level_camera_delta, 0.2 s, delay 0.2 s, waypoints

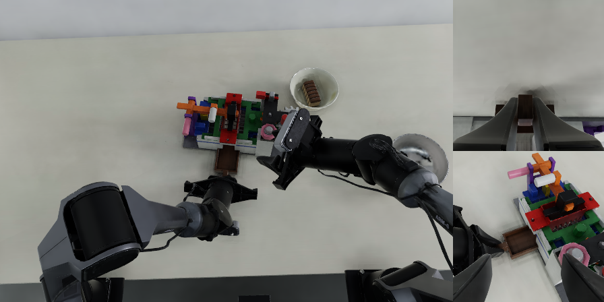R 76 655 290, -67 64 38, 51 1 86, 60. L -24 811 273, 9 78 63, -99 1 13, 12. Camera 830, -2 92 40, 100 2 0

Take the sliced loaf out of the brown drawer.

R500500500500500500501 L505501535501501502488
